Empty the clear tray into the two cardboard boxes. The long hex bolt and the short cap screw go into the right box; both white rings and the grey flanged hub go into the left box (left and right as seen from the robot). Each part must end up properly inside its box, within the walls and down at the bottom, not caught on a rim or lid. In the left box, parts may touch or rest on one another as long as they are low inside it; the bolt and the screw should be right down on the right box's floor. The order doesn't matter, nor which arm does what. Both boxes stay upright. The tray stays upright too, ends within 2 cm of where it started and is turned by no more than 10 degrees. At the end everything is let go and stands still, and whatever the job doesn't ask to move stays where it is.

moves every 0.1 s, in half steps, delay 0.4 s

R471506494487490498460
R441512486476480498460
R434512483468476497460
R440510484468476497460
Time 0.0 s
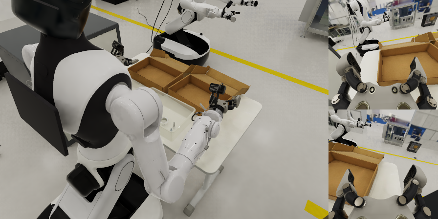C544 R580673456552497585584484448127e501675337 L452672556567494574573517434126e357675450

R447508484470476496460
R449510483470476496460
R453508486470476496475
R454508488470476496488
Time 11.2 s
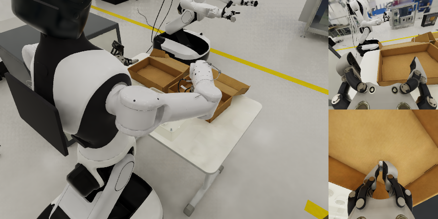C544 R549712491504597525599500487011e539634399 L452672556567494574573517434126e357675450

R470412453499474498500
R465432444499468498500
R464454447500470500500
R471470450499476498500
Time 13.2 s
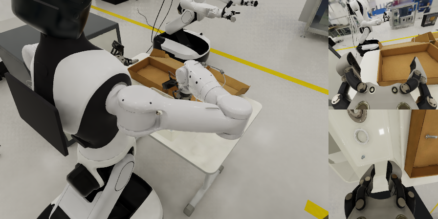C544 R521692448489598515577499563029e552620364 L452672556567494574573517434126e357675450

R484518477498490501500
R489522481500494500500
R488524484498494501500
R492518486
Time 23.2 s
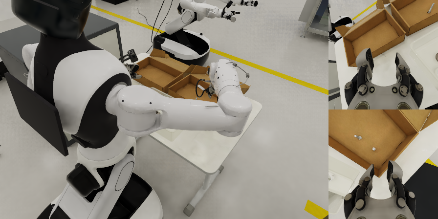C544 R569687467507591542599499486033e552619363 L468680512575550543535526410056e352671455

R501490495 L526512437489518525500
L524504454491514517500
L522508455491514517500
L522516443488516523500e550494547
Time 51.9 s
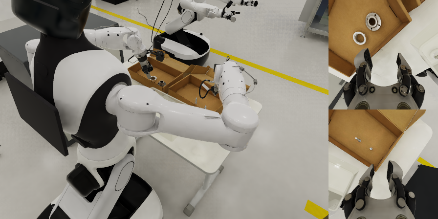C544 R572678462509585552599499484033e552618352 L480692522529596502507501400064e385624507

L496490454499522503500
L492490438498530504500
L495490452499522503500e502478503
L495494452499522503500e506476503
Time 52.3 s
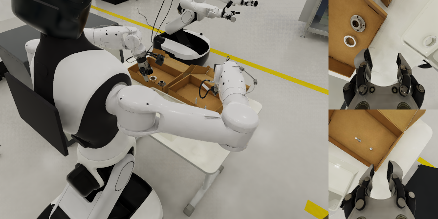C544 R572678462509585552599499484033e552618352 L479689512526597497489500401064e385623508

L492494442500530504500
L495496452499524503500
L495498452499522503500
L492502438500528504500
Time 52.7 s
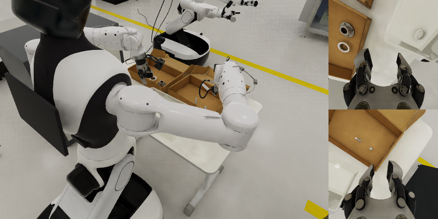C544 R572678462509585552599499484033e552618352 L478688501522597491471498404064e385621508

L494502446499524503500e515478503
L493508448499522503500e517476502
L491512445500526504500
L493512444498524504500
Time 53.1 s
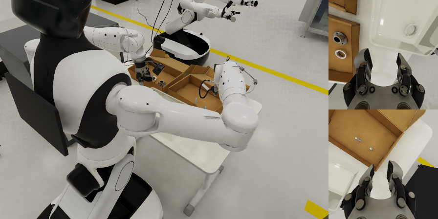C544 R572678462509585552599499484033e552618352 L477688489517598487453497412064e388619508

L494522450499522503500
L493534448499522503500
L491536445498522504500e530500496
L492524463499514503500e524492498
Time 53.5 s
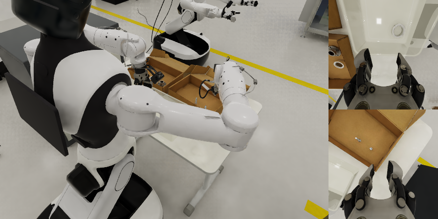C544 R572678462509585552599499484033e552618352 L475690480513598484441495419064e391617508

L496522481501510502500
L500524488501508502500
L498526489499506503500
L499520491
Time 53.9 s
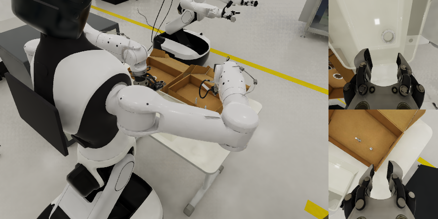C544 R572678462509585552599499484033e552618352 L474696470509598481431493428064e395618507

L499516494500504500500
L499514494
L499514494
L500514493501502502500
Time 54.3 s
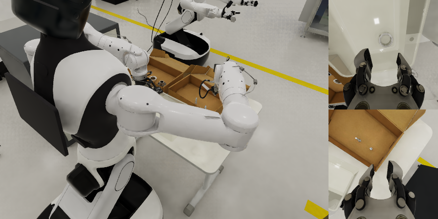C544 R572678462509585552599499484033e552618352 L474700467507598481427492432064e398619507

L500514493501504502500
L500510496
L498504501
hold
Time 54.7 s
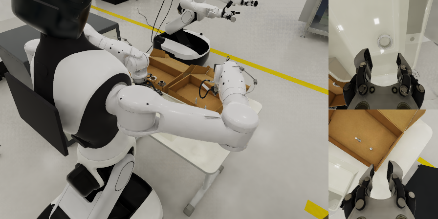C544 R572678462509585552599499484033e552618352 L474703466507598481426492434064e399621507

hold
hold
L501522497
L500538493
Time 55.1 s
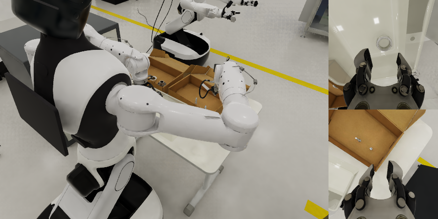C544 R572678462509585552599499484033e552618352 L474705465506598481425492435064e400622506

L496544489
L498534492
L499528494
L500522496
L500518496
L500516496
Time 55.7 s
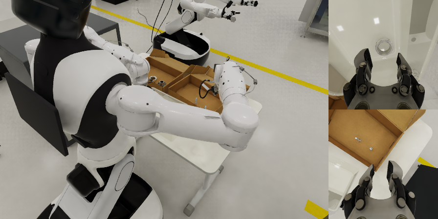C544 R572678462509585552599499484033e552618352 L474712464506598481424492435064e401625505

L500516496
L500516496
L501514497
L501508497
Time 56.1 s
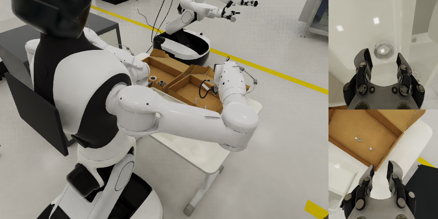C544 R572678462509585552599499484033e552618352 L474715463506598481425492435064e402627505

hold
hold
hold
L502500499500500500460
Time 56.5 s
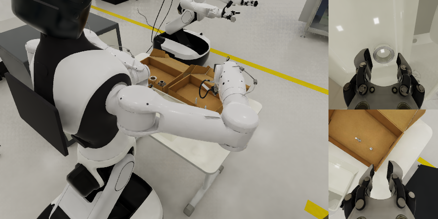C544 R572678462509585552599499484033e552618352 L474718463506598481425492435064e402628504

L500500500500500500460
L500500500500500500460
L499500498500500500460
L499500498500500500460
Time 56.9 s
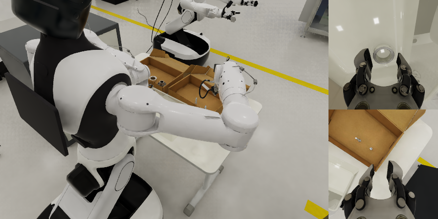C544 R572678462509585552599499484033e552618352 L474718463506598481425492435053e402628504

L500500500500500500460
L500476500
L500452500
L505426504
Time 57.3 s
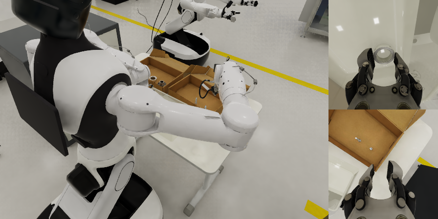C544 R572678462509585552599499484033e552618352 L474718463506598481425492435050e402628504

L505416509
L506410515
L507410519
L506444515
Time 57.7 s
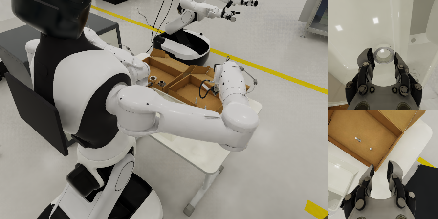C544 R572678462509585552599499484033e552618352 L473713463505598481425491435050e402626505

L506480506
hold
hold
hold
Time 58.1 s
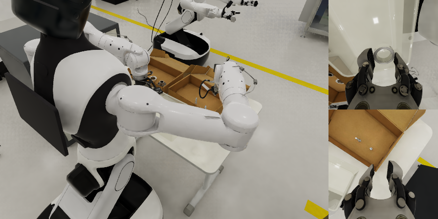C544 R572678462509585552599499484033e552618352 L475696466506598481425492434051e399618507

hold
L495474531500492500490
L493450564500484500490
L498450580501476497490
L499464574501474497490
L497472574500474500490e471468503
L498474575500472500490e476466502
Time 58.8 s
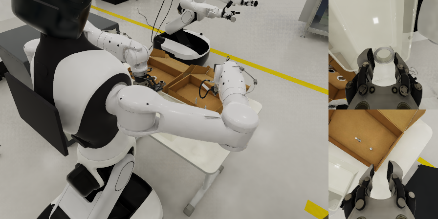C544 R572678462509585552599499484033e552618352 L473691471506598481428491431051e396615507

L497478578502468499490
L496484565502472499490
L496488565502472499490
L497490571500470500490
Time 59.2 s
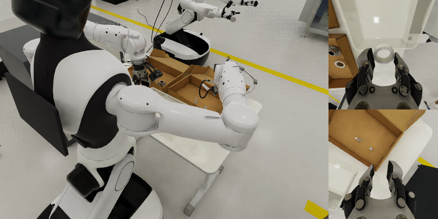C544 R572678462509585552599499484033e552618352 L473685486510598482442491419051e390610509

L497492559500476500490
L497494559502474499490e490484499
L495494568500468500490e490482499
L493496560500474500490
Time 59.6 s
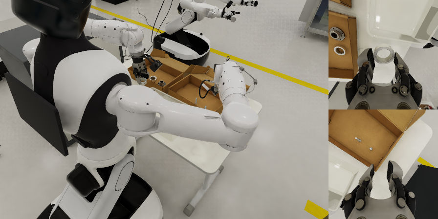C544 R572678462509585552599499484033e552618352 L472683497513598485457492410051e386608509

L495500559502474499490
L496504565502468499490
L496504553500474500490
L493508552498476501490
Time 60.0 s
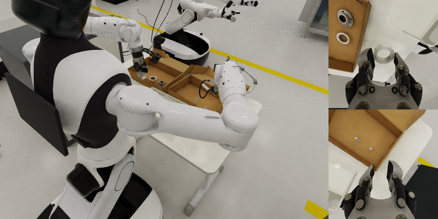C544 R572678462509585552599499484033e552618352 L470682511516598488476492403051e384606509

L493512564500470500490
L493510552500474500490
L494514550500476500490
L496520560500470500490
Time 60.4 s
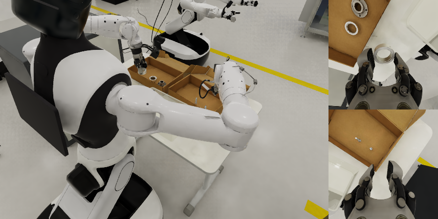C544 R572678462509585552599499484033e552618352 L470683521518598491494492401051e383606509

L496518553500474500490
L494524550500476500490
L495532559500472500490
L493530552500474500490
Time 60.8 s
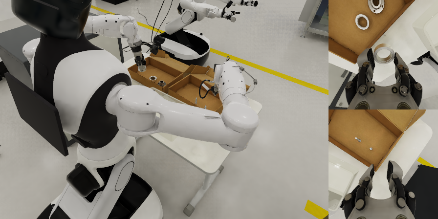C544 R572678462509585552599499484033e552618352 L469685532519598494511492401051e384607509

L495536547500476500490
L496546549500474500490
L491548549498474501490
L492554542498476501490
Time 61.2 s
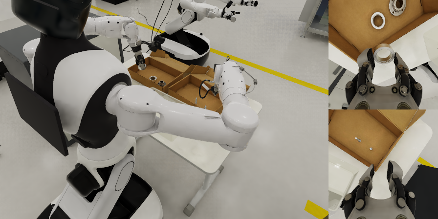C544 R572678462509585552599499484033e552618352 L468689543520598498529492405051e387610509

L494562538500476500490
L495562531500478500490
L495542519500486500490
L497534511500492500490
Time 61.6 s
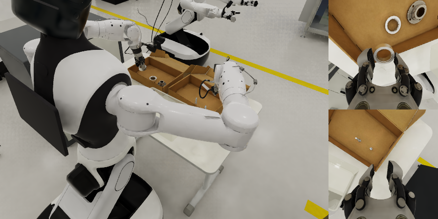C544 R572678462509585552599499484033e552618352 L467699553520598502546492412051e392615508

L499534510500494500490
L497534506498494501490
L499528505
L500520504
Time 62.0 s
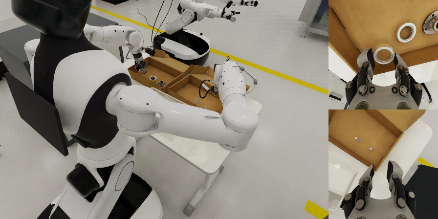C544 R572678462509585552599499484033e552618352 L466708557520598504555492417051e396620507

L499516503
L499516503
L498516501
L498516501
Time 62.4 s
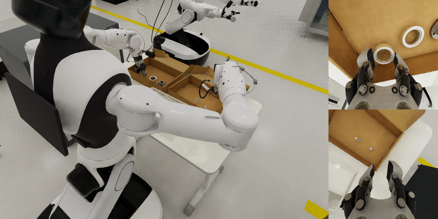C544 R572678462509585552599499484033e552618352 L466714558519598504557492418051e400624506

L498516501
L498512501
L498506501
hold
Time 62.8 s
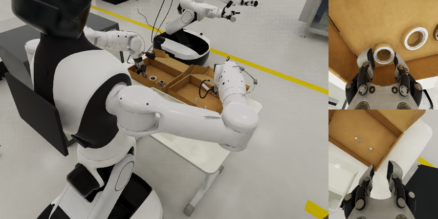C544 R572678462509585552599499484033e552618352 L466716559520598504557492418051e401625505

hold
hold
L498502501502498499515
L498500501500498500515
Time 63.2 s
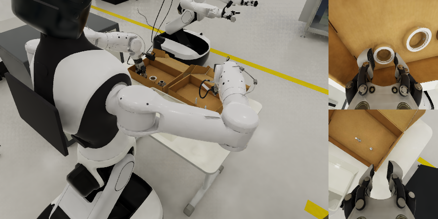C544 R572678462509585552599499484033e552618352 L466718559520598504557492419051e402626505

L497478499500500500513
L498456501
L495426503503500498500
L490410503506498494500
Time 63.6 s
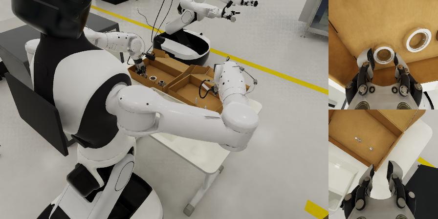C544 R572678462509585552599499484033e552618352 L466718559520598504558492419056e401626505

L481406504517496485500
L474410503525496479500
L468418497525496479500
L468422497525496479500e389490484
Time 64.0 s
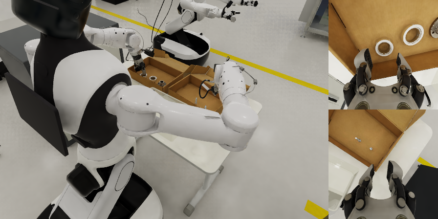C544 R572678462509585552599499484033e552618352 L464706559521598506559493420063e391620507

L467418498525496479500e395496475
L467414498524496477500
L484448496514498488500
L498480497504500495500
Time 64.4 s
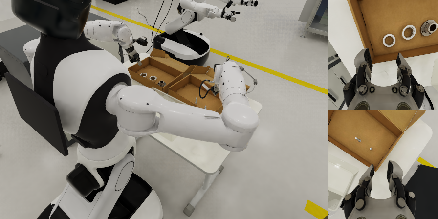C544 R572678462509585552599499484033e552618352 L458691561532592523562498421063e373613507

L502496496
hold
hold
hold
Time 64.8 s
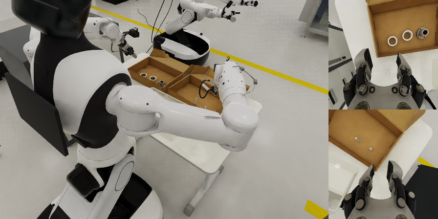C544 R572678462509585552599499484033e552618352 L453679561541584535564501423063e358612503

hold
hold
hold
hold
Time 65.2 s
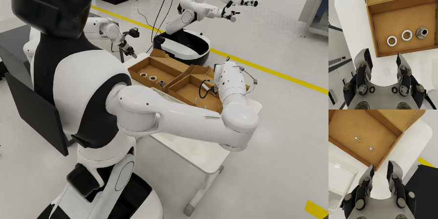C544 R572678462509585552599499484033e552618352 L453679561541584535564500423063e358612503

hold
hold
hold
hold
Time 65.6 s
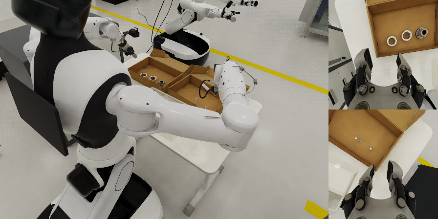C544 R572678462509585552599499484033e552618352 L453679561541584535564500423063e358612503

hold
hold
hold
hold
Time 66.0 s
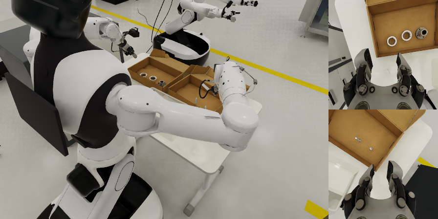C544 R572678462509585552599499484033e552618352 L453679561541584535564500423063e358612503

done
